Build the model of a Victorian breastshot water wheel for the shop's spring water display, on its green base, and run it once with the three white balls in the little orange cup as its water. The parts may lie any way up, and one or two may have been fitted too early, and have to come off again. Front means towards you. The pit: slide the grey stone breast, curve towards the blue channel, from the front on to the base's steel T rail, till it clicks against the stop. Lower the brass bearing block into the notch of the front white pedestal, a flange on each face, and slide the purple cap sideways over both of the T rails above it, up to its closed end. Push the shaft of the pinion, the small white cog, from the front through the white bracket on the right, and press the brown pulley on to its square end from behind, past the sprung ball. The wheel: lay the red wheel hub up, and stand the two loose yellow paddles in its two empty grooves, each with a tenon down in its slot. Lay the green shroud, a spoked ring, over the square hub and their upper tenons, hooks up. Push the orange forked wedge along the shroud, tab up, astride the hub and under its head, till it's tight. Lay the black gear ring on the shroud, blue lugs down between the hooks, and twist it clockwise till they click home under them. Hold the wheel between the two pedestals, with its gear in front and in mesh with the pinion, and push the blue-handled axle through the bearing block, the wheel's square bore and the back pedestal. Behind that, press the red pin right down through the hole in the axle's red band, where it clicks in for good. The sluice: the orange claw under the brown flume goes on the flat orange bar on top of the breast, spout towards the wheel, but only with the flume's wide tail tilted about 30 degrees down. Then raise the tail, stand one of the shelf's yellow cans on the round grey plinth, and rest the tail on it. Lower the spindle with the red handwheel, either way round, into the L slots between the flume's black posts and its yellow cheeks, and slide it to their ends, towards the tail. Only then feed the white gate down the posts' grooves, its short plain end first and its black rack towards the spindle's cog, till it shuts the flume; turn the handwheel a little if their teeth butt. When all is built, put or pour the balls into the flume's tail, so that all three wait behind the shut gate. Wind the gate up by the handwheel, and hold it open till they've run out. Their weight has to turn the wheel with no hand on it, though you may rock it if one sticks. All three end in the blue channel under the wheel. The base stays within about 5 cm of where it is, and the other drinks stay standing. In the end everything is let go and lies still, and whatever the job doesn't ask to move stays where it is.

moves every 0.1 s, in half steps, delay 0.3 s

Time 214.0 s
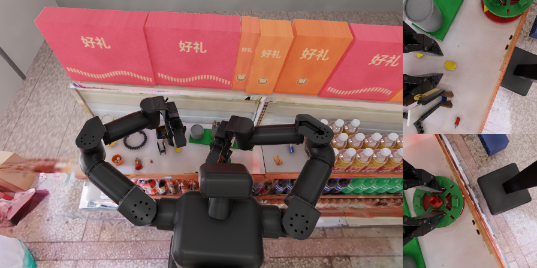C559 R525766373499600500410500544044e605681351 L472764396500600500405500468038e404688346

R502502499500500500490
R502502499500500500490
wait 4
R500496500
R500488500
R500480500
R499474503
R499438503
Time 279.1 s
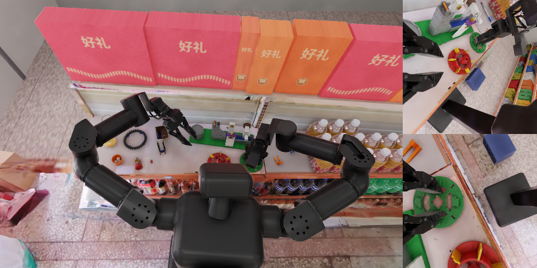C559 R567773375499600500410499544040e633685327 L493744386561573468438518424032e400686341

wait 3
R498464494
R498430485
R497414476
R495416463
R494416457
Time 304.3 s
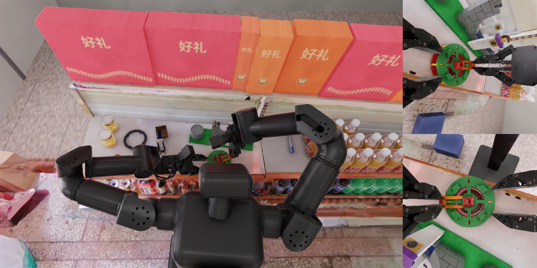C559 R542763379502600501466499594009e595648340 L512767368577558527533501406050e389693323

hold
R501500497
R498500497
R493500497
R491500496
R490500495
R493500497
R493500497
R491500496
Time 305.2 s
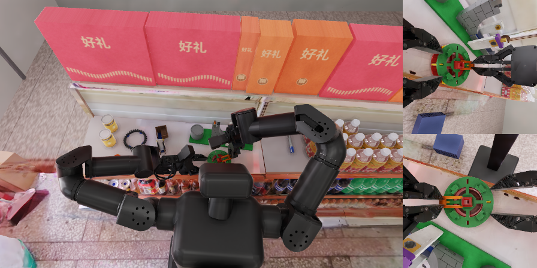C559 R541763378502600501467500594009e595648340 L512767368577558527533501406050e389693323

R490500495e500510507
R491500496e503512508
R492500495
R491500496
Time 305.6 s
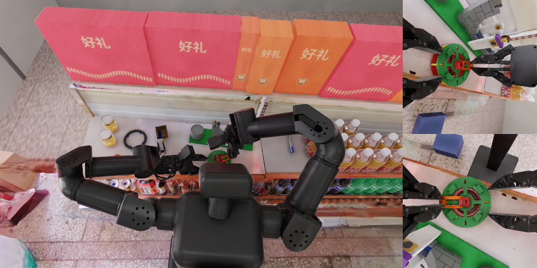C559 R540763378502600501467500594009e594648341 L512767368577558527533501406050e389693323

R491500496
R491500496
R491500496
R493500497
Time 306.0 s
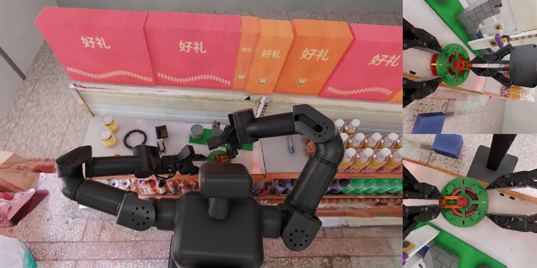C559 R538763377502600501467500594009e594649342 L512767368577558527533501406050e389693323

R492500495
R491500496e503512508
R488500496e501512509
R487500494
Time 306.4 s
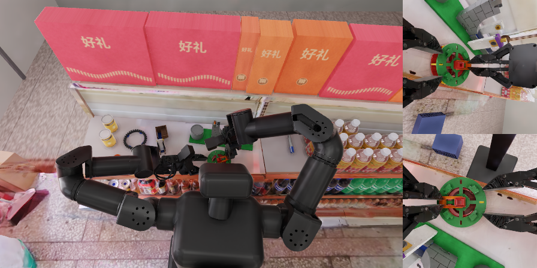C559 R537763377502600501467500594009e593650342 L512767368577558527533501406050e389693323

R492500495
R490500495
R489500493
R487500494
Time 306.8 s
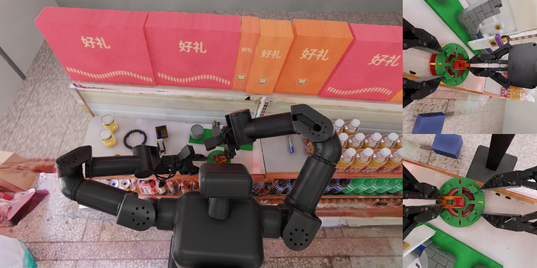C559 R536763377502600501467500594009e593651343 L512767368577558527533501406050e389693323

R487500494
R490500495e501512509
R490500495e503514508
R487500494
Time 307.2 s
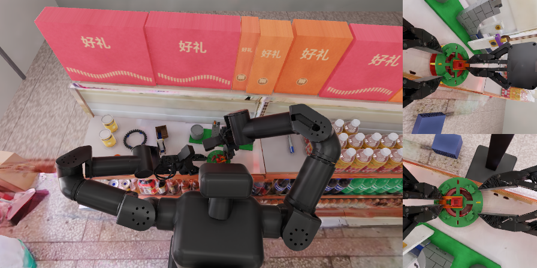C559 R535763376502600501467499594009e592651344 L512767368577558527533501406050e389693323

R484500493
R486500492
R490500495
R490500495
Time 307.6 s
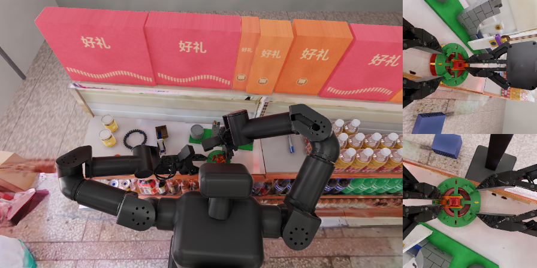C559 R533763376502600501467500594009e592652345 L512767368577558527533501406051e389693323

R487500494
R486500492e498512508
R483500492e499514510
R483500492
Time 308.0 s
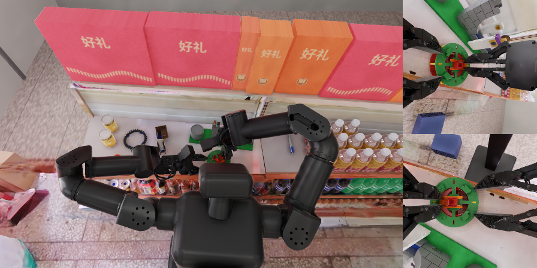C559 R532763375502600501467500594009e592653345 L512767368577558527533501406051e389693323

R500500500500500500491
hold
hold
hold
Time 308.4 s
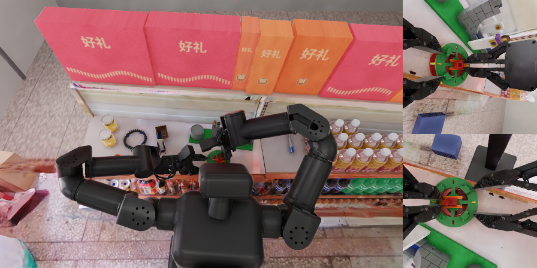C559 R532763375503600501468500595009e591654346 L512767368577558527533501406051e389693323

R497500499500500500524 L494490502
R497500499500500500524 L487480501
R499500498500500500520 L484472505
R500500500500500500508 L484468505
L484468505
L484468508
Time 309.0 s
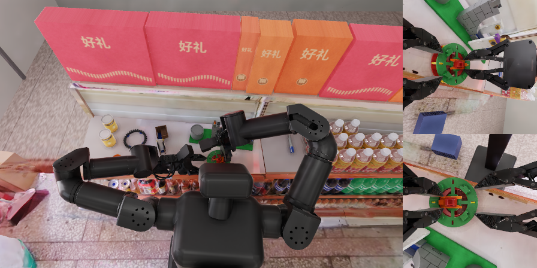C559 R532763375503600501468500595026e591654346 L510765367577558526532500405051e388694320

Re508510505 L485472507
R500494500e508508502 L485472507502498499476
R500490500 L484472508502498499476
R498484501 L485470510501498497483
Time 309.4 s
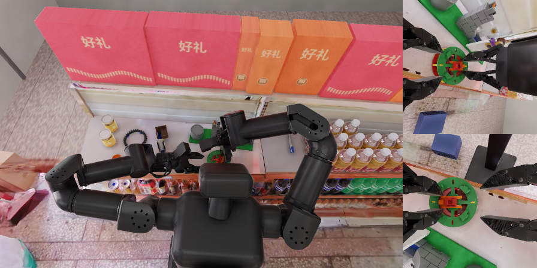C559 R532763375503600501468500595029e591654346 L507760367577558526532500405051e385696313

R498482501 L485470510499498498494
R499482503 L483472511
R500484500 L483470511
R498484501 L482470509
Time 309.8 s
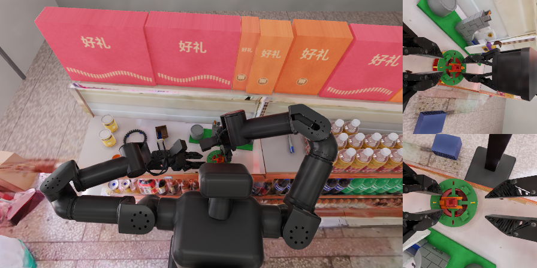C559 R532761375503600501468500595032e592654346 L504755368577558526532500405029e384698307

R498488501 L488478507
R501492502 L490478506
R501494502 L486476504
Re507508503 L484472508
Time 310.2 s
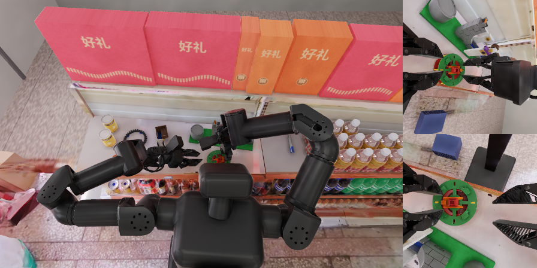C559 R532759375503600501468500595032e593653345 L501751369577558527533500405028e384700303

Re508510505 L482472509
L482472509
L483472511
L485474510
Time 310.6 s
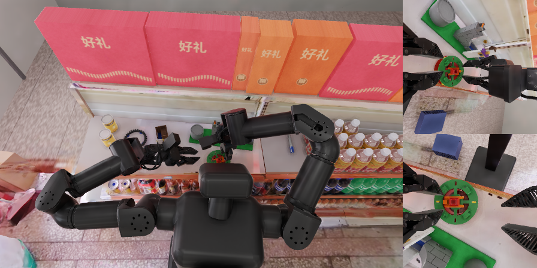C559 R532758375503600501468500595032e593653345 L498747370577558526532500405028e384701300

L488478507
L488480507
L487480506
L487482506
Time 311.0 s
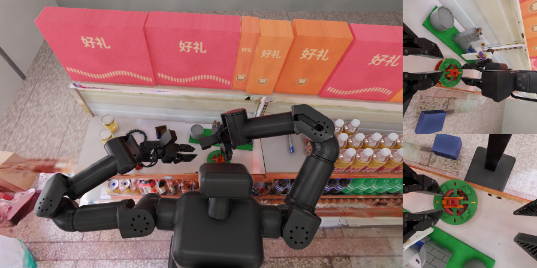C559 R532758375503600501468500595032e594654345 L495742371577558527532500405028e384703298

L490482506
L492484505
L492486505
L490486504
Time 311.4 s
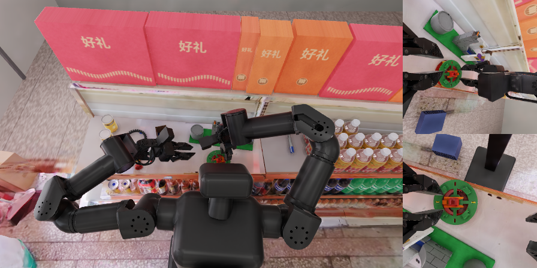C559 R532758375503600501468500595032e594654345 L492739371577558527533500405028e384703297

L492488503
L493488504
Re505510504 L495490503
Re505510504 L495490503
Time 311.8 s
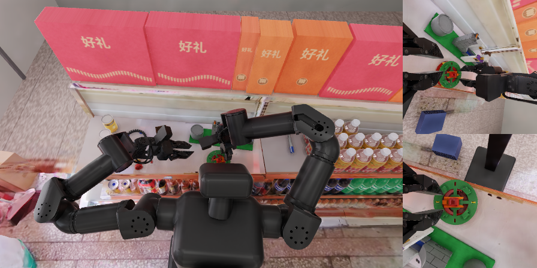C559 R532758375503600501468500595032e594654345 L491737372577558527533500405028e384704296

R498504497 L495490503
L495490503
L497492502
L497492502
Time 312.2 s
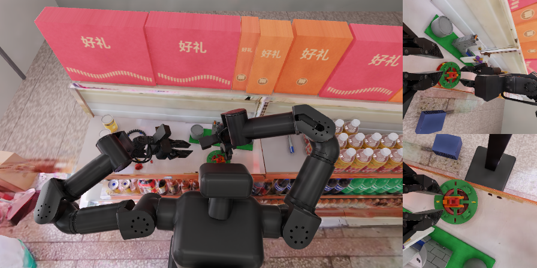C559 R532758375503600501468500595032e594655346 L490735372577558527533501405028e384704296

L496492500
L494492502
L495492503
L495492503
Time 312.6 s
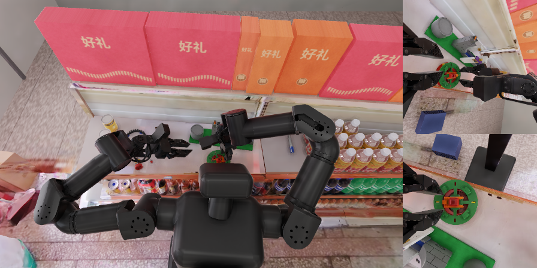C559 R532758375503600501468500595032e594655346 L489734373577558527533501406028e384704296

L497492502
L497490502
L497492502
L498494501
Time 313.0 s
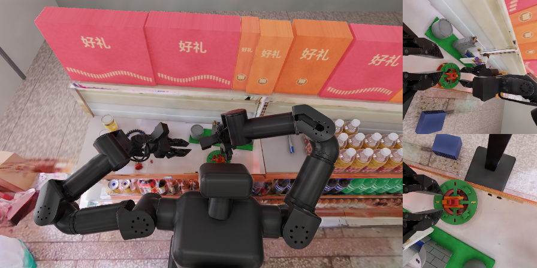C559 R532758375503600501468500595032e594655346 L488733373577558527533501406028e384704296

hold
hold
hold
L498494504502500499500e501502497
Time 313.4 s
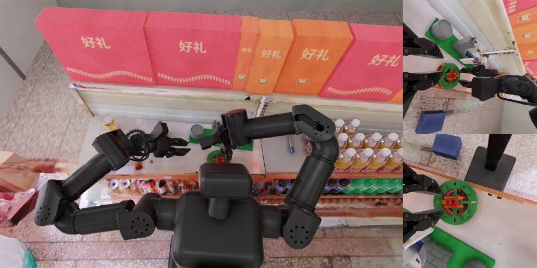C559 R532758375503600501468500595032e594655346 L488733373577558527533501406028e384704296

L492488517506502498500e500502500
L485480536512504497500e499498503
L478476547515506498500e499494506
L469478552518510503500e499492510
L460480553521514508500e500490514
L449488551522518512500e500490514
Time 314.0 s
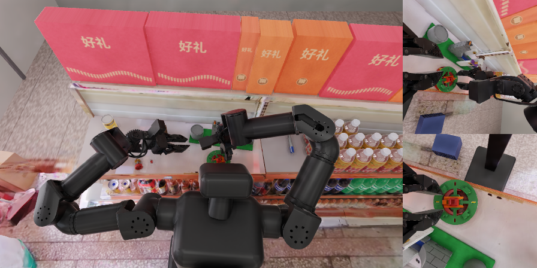C559 R532758375503600501468500595032e594655346 L486729377579555528530506405028e384704296

L439502546522520519500e500490514
L429518538517520527500e500488514
L418532528514524534500e501488516
L407546521511524540500e501490516
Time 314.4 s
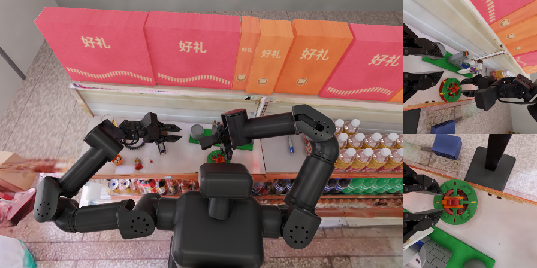C559 R532758375503600501468500595032e594655346 L477725387578556527517523404028e384702298

L396556516507522545500e501490513
L393558506503520546500e501490513
L391556500497518544500e500490512
L395552495495516541500e500492512
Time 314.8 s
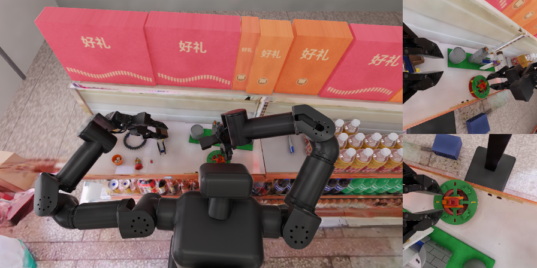C559 R532758375503600501468500595032e594655346 L459733392565573520491533406028e384700301

L409542494495512536500e501494509
L429532493494506528500e500496507
L457518496496504517500e500496504
L483508499498502508500e499498503
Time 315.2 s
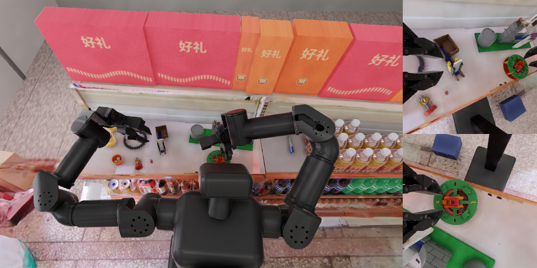C559 R532758375503600501468500595032e594655346 L437744391541590512469526408028e384698303

L496502500
hold
hold
hold
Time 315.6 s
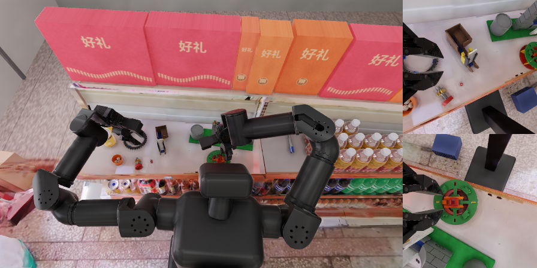C559 R532758375503600501468500595032e594655346 L429747390532594508465520408028e384698303

hold
hold
hold
L477528508496498509500e501494509
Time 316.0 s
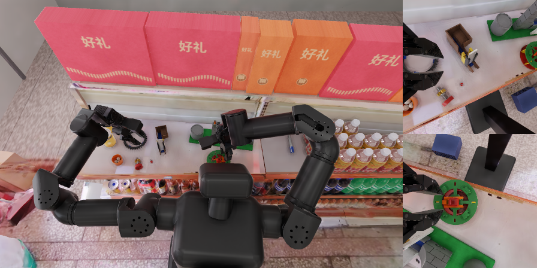C559 R532758375503600501468500595032e594655346 L429747390531595508465520409028e384697304

L422588519489498535500e504482533
L374628518483500556500e509472549
L391606503482502547500e508478542
L452550495491500520500e505490518
L490510499
L500496504
